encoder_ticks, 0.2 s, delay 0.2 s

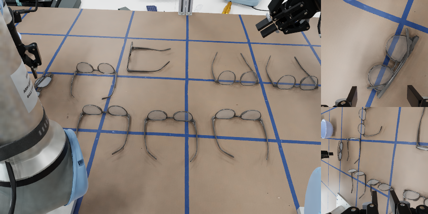R joints 74 -92 113 -94 -45 -30, 463 -168 245, -2 74 -67, 11 -67 -74, 20. L joints -59 -94 -127 -48 90 10, 433 484 75, 0 1 -100, 37 -93 -1, 72. Camera -134 47 572, 69 4 -72, 6 -100 1
2891,1004,3335,981,1535,1707,20,1382,976,604,1499,3071,2158,72

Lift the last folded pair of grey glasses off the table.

2891,1004,3335,981,1535,1707,20,1381,898,559,1622,3071,2157,72
